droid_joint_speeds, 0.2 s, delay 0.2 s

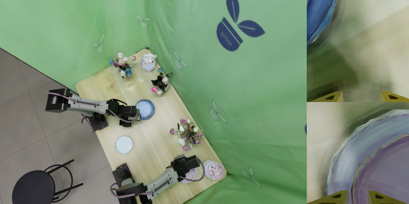R joints -8 99 58 -33 8 2, 348 -299 35, 26 -17 -95, -20 -97 12, 15. L joints -30 72 29 -32 15 -10, 172 84 21, 10 -35 -93, -40 -87 28, 28. Camera 251 -92 1035, 11 21 -97, 88 -47 0

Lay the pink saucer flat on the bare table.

[0.00, 0.04, -0.02, 0.06, 0.00, 0.00, 0.84, -0.26, 0.07, 0.13, -0.17, 0.12, 0.44, 0.69]
